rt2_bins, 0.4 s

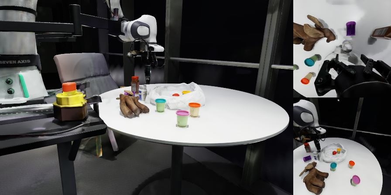R 560 197 98, -1 0 -100, 46 89 -1, 84. Camera 95 -754 296, 42 87 -26, 90 -43 0

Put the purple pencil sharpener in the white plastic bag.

0 101 148 124 127 126 134 0
